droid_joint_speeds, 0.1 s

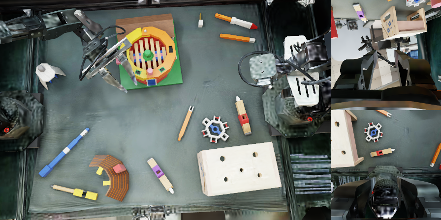R joints -2 -41 25 0 102 -1, 0 -321 282, 1 4 -100, 100 1 1, 39. L joints 36 10 25 -73 77 133, 50 58 189, -75 -56 -35, 54 -82 18, 28. Camera -191 -26 901, 23 -2 -97, -5 -100 0

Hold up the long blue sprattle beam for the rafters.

[0.01, 0.00, 0.00, 0.00, 0.00, 0.01, 0.38, -0.26, -0.25, 0.06, 0.24, 0.01, -0.11, 0.51]
